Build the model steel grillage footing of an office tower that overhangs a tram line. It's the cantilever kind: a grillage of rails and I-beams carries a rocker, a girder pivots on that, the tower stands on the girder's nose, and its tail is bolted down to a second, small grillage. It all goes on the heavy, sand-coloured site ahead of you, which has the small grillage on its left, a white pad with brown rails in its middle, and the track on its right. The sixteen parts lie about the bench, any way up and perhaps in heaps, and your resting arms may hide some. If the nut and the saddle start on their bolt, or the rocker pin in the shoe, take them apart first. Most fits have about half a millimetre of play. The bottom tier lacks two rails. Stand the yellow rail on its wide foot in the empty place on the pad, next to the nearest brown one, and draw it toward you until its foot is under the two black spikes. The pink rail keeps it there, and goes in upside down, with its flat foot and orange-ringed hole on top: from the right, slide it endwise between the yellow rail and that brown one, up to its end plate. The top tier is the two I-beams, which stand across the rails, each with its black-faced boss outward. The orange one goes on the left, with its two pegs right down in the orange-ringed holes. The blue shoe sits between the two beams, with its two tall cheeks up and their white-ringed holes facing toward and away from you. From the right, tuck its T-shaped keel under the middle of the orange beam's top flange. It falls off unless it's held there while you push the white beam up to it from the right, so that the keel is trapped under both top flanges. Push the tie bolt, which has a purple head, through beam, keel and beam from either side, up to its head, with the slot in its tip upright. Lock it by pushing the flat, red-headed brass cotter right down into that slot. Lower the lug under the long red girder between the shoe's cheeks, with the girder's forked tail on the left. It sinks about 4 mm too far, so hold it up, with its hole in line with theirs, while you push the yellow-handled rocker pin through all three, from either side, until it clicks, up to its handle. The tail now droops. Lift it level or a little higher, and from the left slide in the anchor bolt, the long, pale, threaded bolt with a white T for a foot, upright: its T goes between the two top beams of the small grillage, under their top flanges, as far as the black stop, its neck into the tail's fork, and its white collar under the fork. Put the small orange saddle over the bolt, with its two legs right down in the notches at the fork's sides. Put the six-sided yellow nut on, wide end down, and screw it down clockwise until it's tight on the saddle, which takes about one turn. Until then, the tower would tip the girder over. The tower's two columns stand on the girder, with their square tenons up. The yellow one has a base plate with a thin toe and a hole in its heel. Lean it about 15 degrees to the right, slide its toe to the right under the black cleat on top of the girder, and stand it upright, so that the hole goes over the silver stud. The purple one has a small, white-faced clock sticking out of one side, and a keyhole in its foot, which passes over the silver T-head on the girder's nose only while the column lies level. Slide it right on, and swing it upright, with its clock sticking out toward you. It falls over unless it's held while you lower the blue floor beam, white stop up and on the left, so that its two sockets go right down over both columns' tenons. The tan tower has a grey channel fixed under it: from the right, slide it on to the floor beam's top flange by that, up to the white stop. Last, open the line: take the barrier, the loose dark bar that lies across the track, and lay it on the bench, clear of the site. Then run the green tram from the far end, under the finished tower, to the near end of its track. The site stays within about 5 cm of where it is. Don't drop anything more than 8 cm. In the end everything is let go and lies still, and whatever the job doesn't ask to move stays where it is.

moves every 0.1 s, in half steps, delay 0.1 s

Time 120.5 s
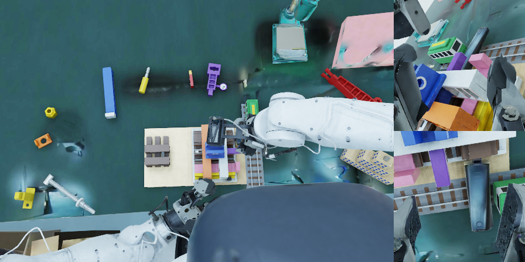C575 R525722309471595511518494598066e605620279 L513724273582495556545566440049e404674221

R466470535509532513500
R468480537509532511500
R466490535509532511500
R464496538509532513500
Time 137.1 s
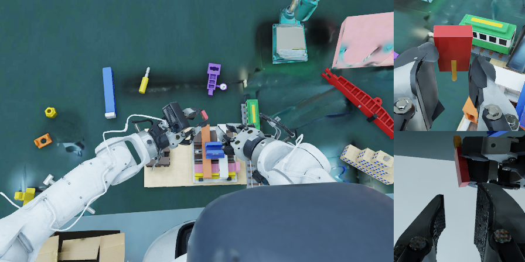C575 R514703308451570552424494436022e598694228 L503715320584522549548512413021e403666236

R508526443470508501500e514496497 L490524465490528501490
R505520456480504502500e521490506 L488520477492520503490
R507520456480504498500 L486518478494520503490
R508526443472506499500 L490522465492530501490
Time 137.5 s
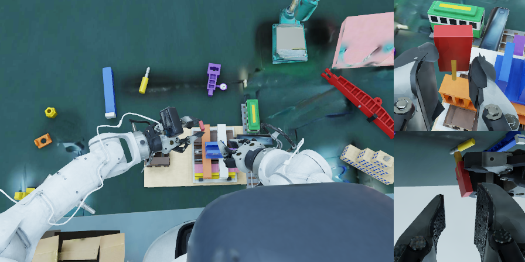C575 R516708297454579540420482443022e601693227 L502720312592525530529506405021e403664238

R501520454480504500500e521490506 L490518479494520501490
R504518458480506500500e531484513 L492518481494518501490
R509520455478504498500 L495520471492524499490
R507520456480504500500 L494520477494522501490
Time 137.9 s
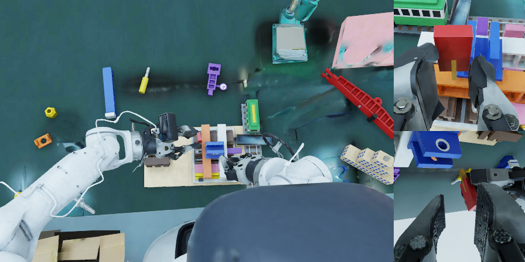C575 R517712288455585529418473449022e604692227 L500723306595526514514502401021e405663241

R503512474488502501500 L495512493498510502490
R504510478490502499500e530480521 L500516500498504500490
R504510478488504499500e537474528 L502522496
R506510481490500497500 L504524496498504502490
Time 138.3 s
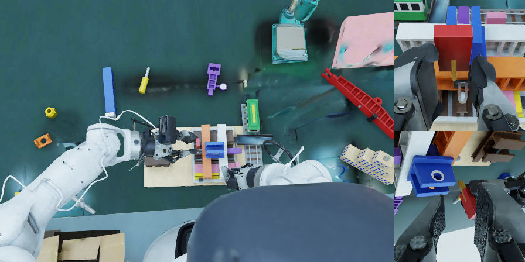C575 R517715282455587520417468455022e607691228 L500727303596527506506499400021e408664244

R502508484492500499500 L502520496
R502508484494502499500 L502516498498502500490
R504510484494502499500e526478517 L502514500e510496517
R502508484494502499500e532474523 L502514498500502500490e510494517
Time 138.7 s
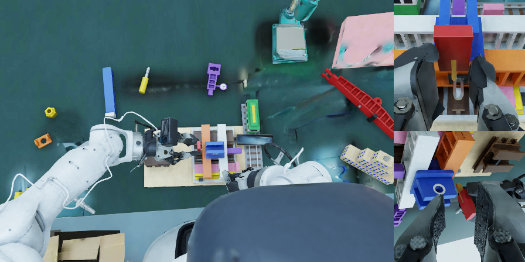C575 R518717278456588516416466458022e609689230 L500731302596527504504498400021e410666245

R505506492496500498500 L500512498500504502490
R501504488494500499500 L500512500
R503504492 L502508502
R502502496e513486511
